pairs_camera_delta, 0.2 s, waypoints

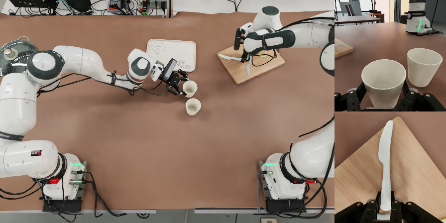R 451 -311 1184, 1 35 94, 23 -91 34, 22. L 116 -123 1097, 85 49 20, -42 85 -32, 71. Camera 1037, -1 -35 -94

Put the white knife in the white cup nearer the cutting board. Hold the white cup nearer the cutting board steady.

R: position x=+0 y=-14 z=-39 rotation rx=-0.3 ry=-0.1 rz=+0.2 grip=-22 | L: position x=-2 y=+1 z=+3 rotation rx=+0.2 ry=-0.4 rz=+0.1 grip=-40
